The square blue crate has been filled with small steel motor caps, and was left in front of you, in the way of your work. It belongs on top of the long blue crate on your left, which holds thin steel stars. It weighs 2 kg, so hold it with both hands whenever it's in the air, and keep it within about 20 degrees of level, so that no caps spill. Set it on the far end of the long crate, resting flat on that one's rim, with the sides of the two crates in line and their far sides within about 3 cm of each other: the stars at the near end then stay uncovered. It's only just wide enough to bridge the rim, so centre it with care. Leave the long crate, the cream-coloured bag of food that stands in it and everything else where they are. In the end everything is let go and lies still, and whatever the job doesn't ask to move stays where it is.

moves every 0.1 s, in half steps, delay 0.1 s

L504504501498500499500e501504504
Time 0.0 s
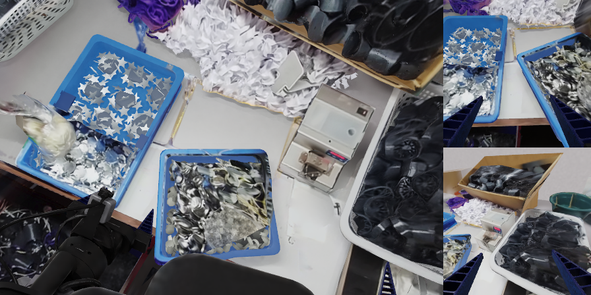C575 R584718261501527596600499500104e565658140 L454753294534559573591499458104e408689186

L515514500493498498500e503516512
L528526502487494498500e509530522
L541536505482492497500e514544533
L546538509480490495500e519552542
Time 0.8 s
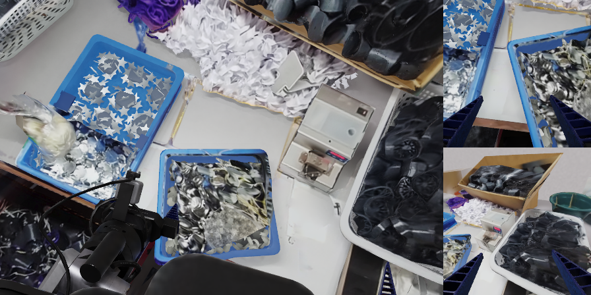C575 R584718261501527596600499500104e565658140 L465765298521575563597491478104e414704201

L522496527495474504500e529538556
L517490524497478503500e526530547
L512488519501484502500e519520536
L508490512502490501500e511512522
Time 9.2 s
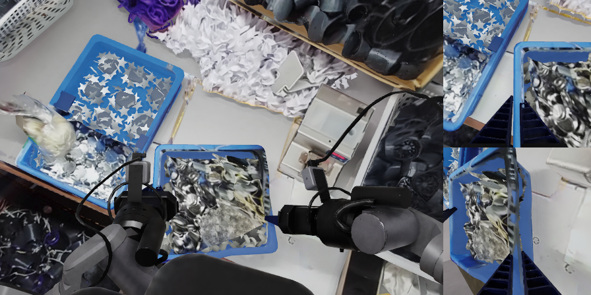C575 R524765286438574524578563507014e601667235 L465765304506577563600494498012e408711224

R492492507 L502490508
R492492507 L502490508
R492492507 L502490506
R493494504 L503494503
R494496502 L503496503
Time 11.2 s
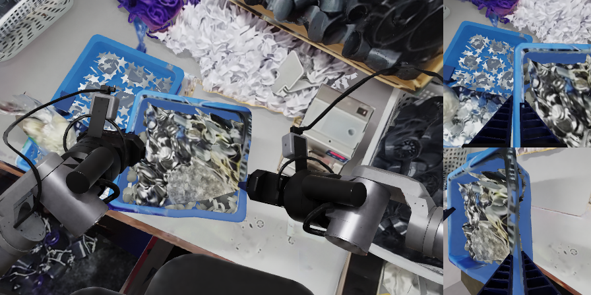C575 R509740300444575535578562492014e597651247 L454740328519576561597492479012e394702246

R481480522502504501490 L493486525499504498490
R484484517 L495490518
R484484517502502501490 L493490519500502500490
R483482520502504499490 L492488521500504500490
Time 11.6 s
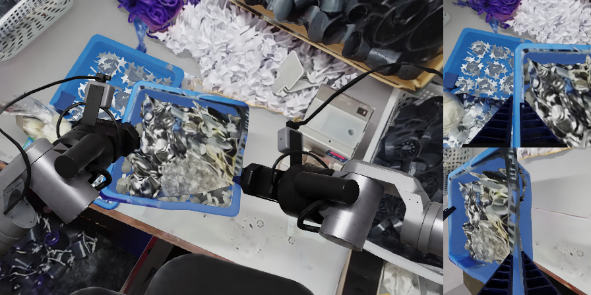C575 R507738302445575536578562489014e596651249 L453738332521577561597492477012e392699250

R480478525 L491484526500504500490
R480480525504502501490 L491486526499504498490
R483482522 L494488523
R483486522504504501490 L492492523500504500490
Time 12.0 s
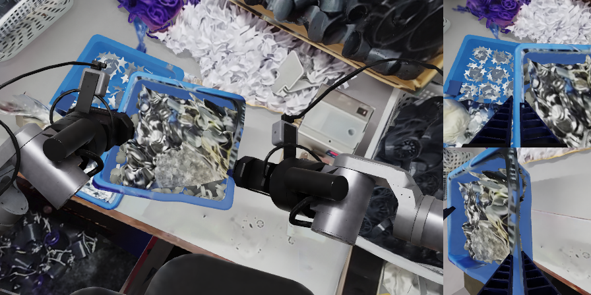C575 R504735305446575538578562488014e594651251 L451735336523576560596492474012e391697253

R480488525 L491494526
R479488527502504501490 L489494528499504498490
R479488527 L490496530499506498490
R479488529504504501490 L490494530
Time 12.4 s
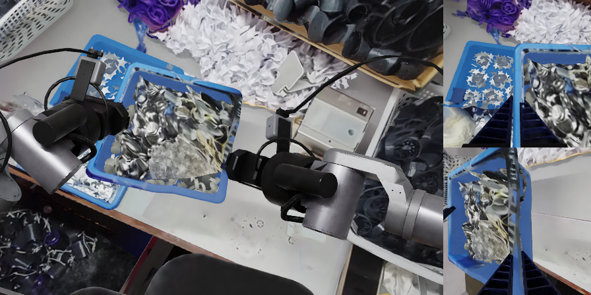C575 R501734308448576539577562485014e591651253 L449734341526576559595492470012e390695256

R484490523 L494496521499502498490
R484494523504504501490 L494500521499504498490
R481496526 L491502526
R479496529502504501490 L489502528499504498490
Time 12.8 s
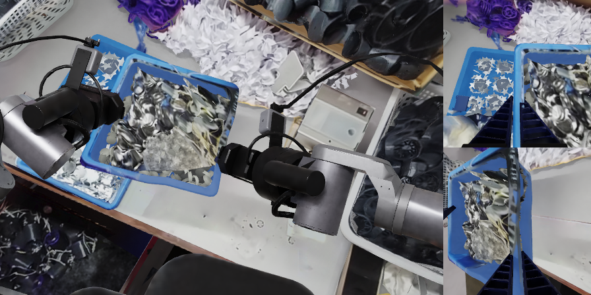C575 R498734311449576541577561483014e589653256 L448734346527576559594492467012e389693258

R479496529502506499490 L489502528499504498490
R479496529504506499490 L489500528499504498490
R484494525 L494500521
R484498525504502501490 L494502521499502498490
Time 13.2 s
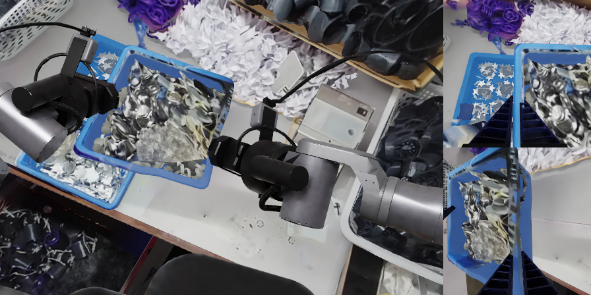C575 R495734314451576543577561480014e585655259 L446735351529576558593492464012e389692260

R481500526502504501490 L490504524498504499490
R479500527502504501490 L489504526499504498490
R479500527504504501490 L491506526499504498490
R479500527504506501490 L489506526499504498490
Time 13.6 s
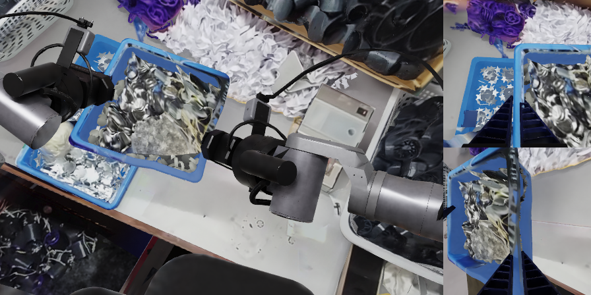C575 R492735318452576544576561478014e582656261 L444736356531576557592491461012e389691263

R484498523 L493504519
R484498523502504501490 L490504517498502499490
R480500525 L490506522498504499490
R477502528504504499490 L486506525499504498490
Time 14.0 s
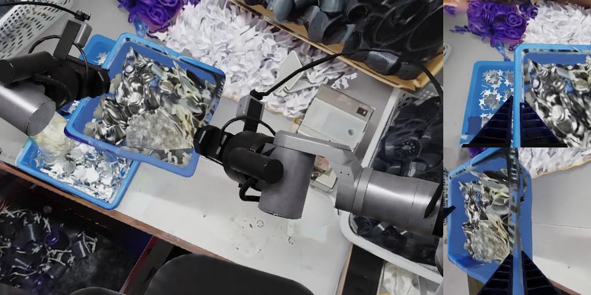C575 R488737320454576545575561475014e578659263 L442737360533576556590491458012e390690265

R477502528504506499490 L486508525499504498490
R477502528504506501490 L486508525498504499490
R486498523 L492502515
R485498521502502501490 L489504514499502496490
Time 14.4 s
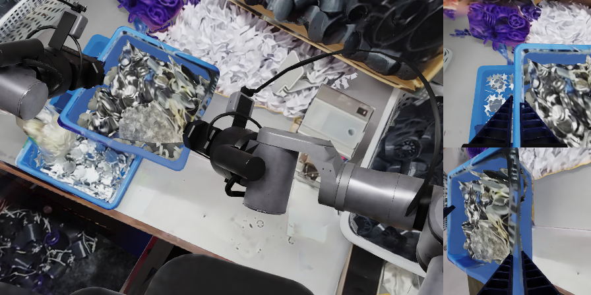C575 R484738323456576547575561473014e573661265 L439739365535576555589491455012e391688268

R478502523502504499490 L487508518
R474502526504506499490 L483508522498502499490
R476502526504506501490e473520506 L486506523498504499490
R476504526504504501490 L485508521499504496490
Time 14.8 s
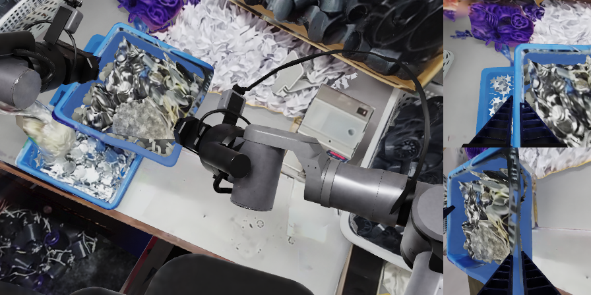C575 R480740326457576549574560470014e568663267 L436741369537576553587491452012e392688270

R476506526 L482510518
R478506525 L480510516
R479506527502502499490 L482510516
R476506526 L480510516498500499490
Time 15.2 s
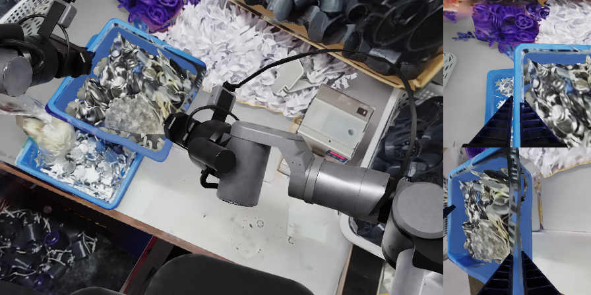C575 R475742329458576549574560469014e563666268 L432743372538576553587491451012e393687273

R478506525 L482508516
R482508524 L483510513
R481510522 L484512511
R483508520 L484512509
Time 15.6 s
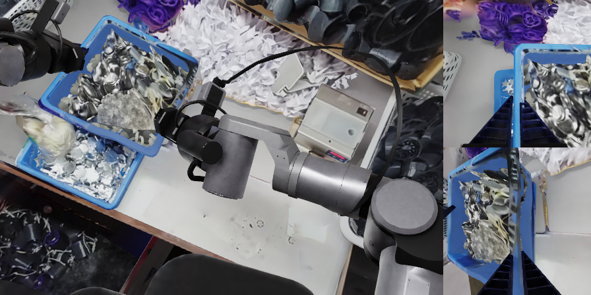C575 R471745332458577549574560469014e557667269 L428746375538576553586491450012e395686275

R485506519 L486510508
R485506519 L488508508
R487504518 L488506508
R490502517 L491504505
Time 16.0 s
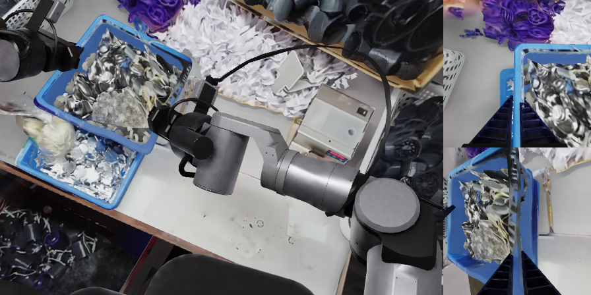C575 R468747333458577549574560469014e553669270 L425748377538576552586492450012e396686277

R492502515 L493504504
R492504515 L493506504
R492504515 L494506502
R491504513 L494506502
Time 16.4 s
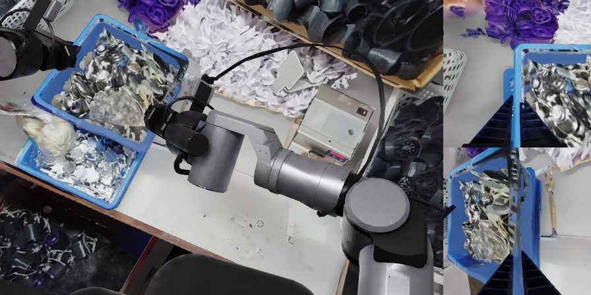C575 R466748334458577549574560469014e550669270 L423749378538576553586492451012e397686278

R493504512 L496506501
R493504512 L496506501
R493504510 L496506501
R493504510 L496506501
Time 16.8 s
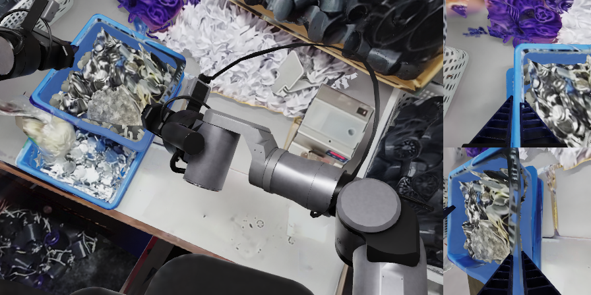C575 R465749335458577549574560469014e548670270 L422751379538576553586492450012e398686279

R493504510 L496506499
R493504510 L496506499
R493506510 L496506501
R495506512 L496506501
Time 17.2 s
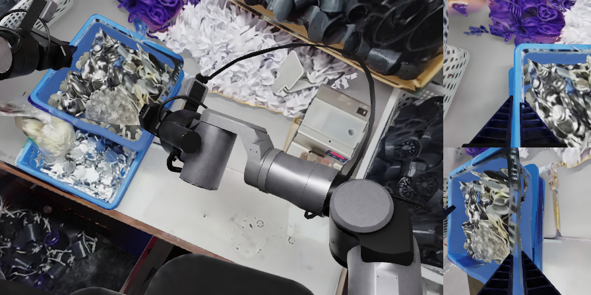C575 R464751336458577549574560469014e546671270 L420752380538576553586492450012e399685280

R495504512 L496506501
R495504510 L498504499
R498502509
R500500506 L503500497
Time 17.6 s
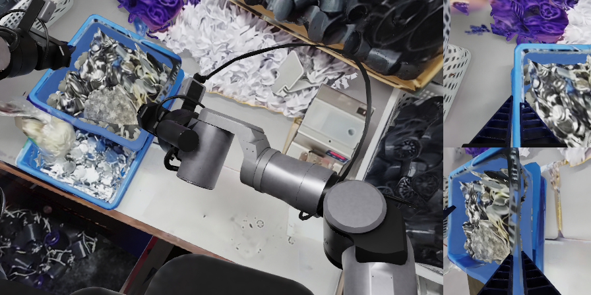C575 R463752337458576549574560469014e545671270 L419753380537576553587492451012e400685280

R500498506 L503500497
R500498506 L503500497
R500498508 L503500497
R500498508 L503498497
R500498506 L504498499
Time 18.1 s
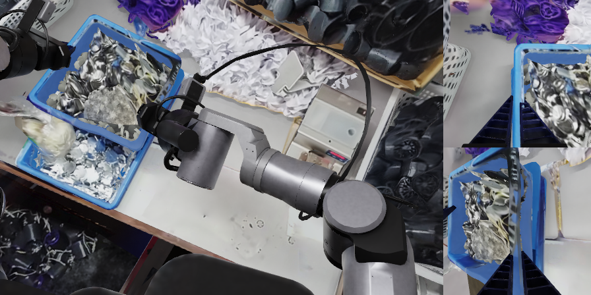C575 R463752337458576549574560469014e544671270 L419753380538576553587491451012e400685281

R500498506 L503500497
R500498506 L503500497
R499500504 L503500497
R502502506504502501490 L505502496
R502506506506502500490 L508504498501500496490
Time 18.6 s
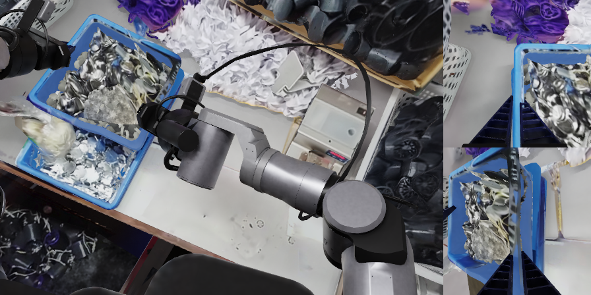C575 R463752337459576550573561469014e544672270 L419753380538576553587491451012e400685280

R503508503 L507506496503500495490
R503508503504498499490 L507508496
R503508503506500498490 L508504498501500498490
R502508506 L506506498
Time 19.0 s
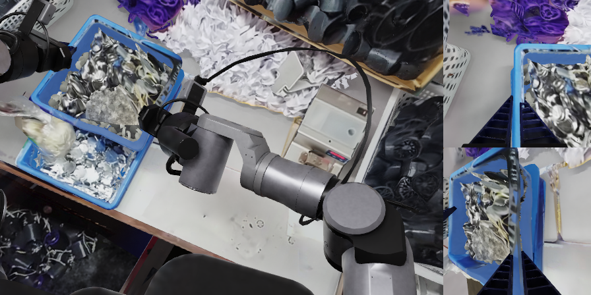C575 R464753337459574553574561471014e545673269 L420754381538574555587492451012e400687280

R498510501 L505510494
R499510502 L503512495
R499508502 L503510497
R499506502 L503508497
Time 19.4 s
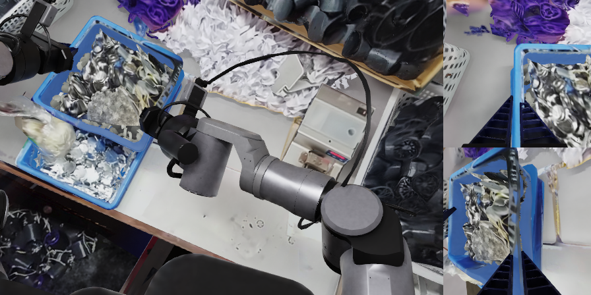C575 R464755337459575553574561471014e544674269 L420756380538574555587492451012e401687279

R499508504 L503508497
R499512502 L505512496
R500500500 L500500500500500500490
R500500500 L500500500
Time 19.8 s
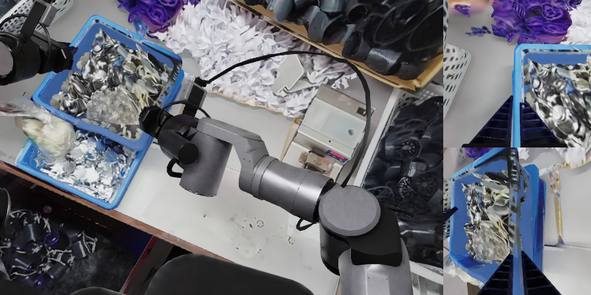C575 R463755338459574553573562471014e544675268 L420756381538574556587493451012e401687280

hold
hold
hold
hold
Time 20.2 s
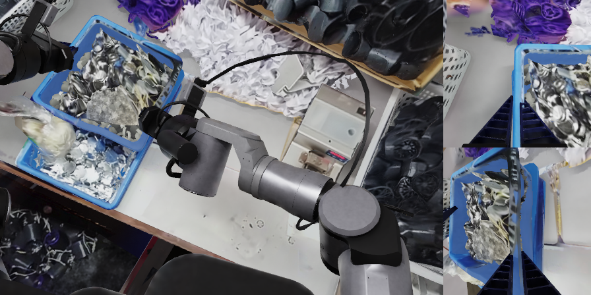C575 R463755338459574553573561471014e544675268 L420756381538574556587493451012e401687280

hold
hold
R501500502501500502526 L499500498500500500528
R501500502501500502526 L499500498500500500528
R504504501500500500519 L497504497501500502520
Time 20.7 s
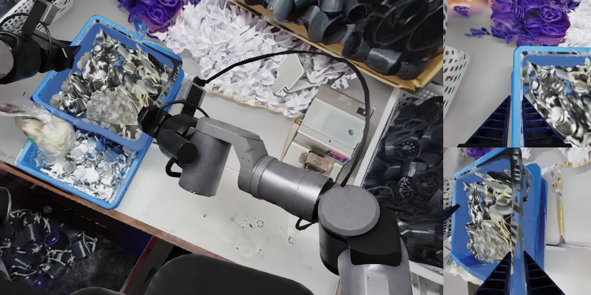C575 R462754338457573554573563472036e544675268 L421755382539573556586492450035e401687280

R510510497 L493508496
R510510497 L494506495
R508506498 L497504497
R506504500
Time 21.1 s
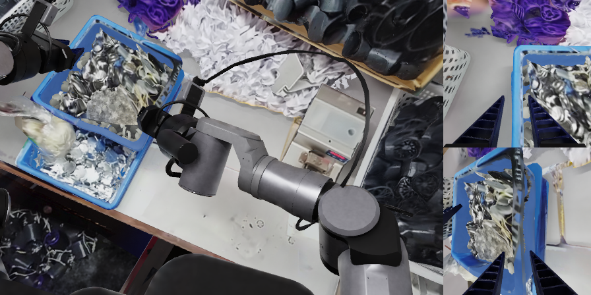C575 R462755338458573553573562472039e544675268 L420756381538573556587492451038e401687279

R510490493 L493490492
R516478485 L487478483
R519456474 L485458469
R523440464 L488442460
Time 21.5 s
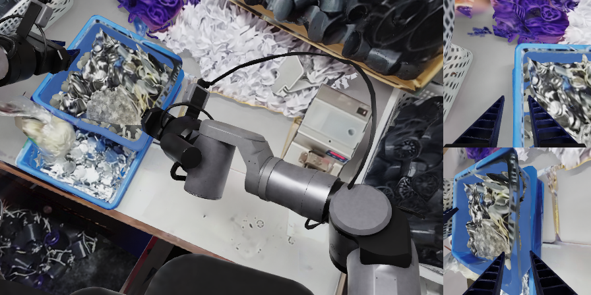C575 R466751334459574553573562471039e550673269 L418751378538573556587492452038e396687275

R522430467 L496436459
R518430468 L505436461
R508456483 L505464476
R499484496 L502490493
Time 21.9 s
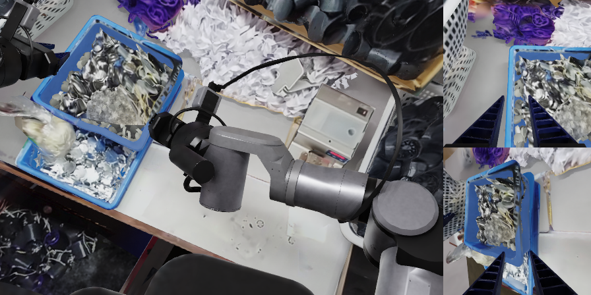C575 R470739329458574553573562472039e559668269 L418739371538573557587493451038e388685268

L501504498
hold
hold
hold
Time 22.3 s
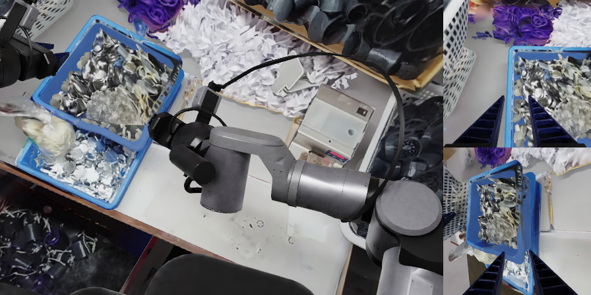C575 R470739329458574553573562472039e559667269 L417740371538573556587493451038e387685267

hold
hold
hold
hold
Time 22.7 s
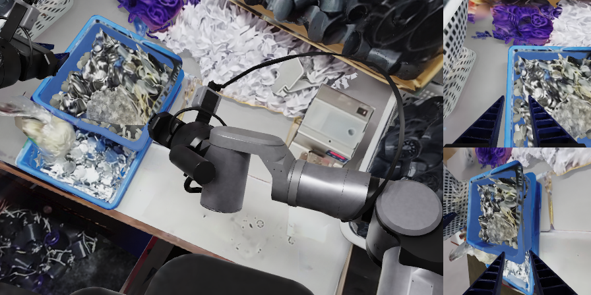C575 R470739329458574553573562472039e560667269 L418740371538573556587493451038e387685267

hold
hold
hold
hold
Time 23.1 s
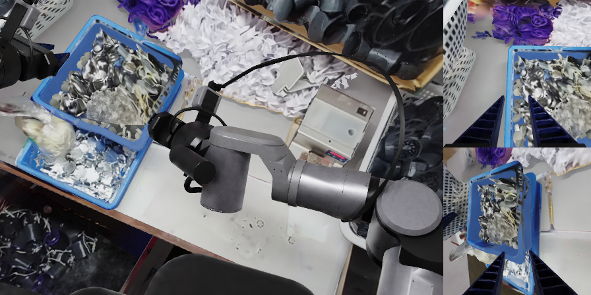C575 R470739329458574553573562472039e560667269 L418740371538573556587493451038e388685267

done
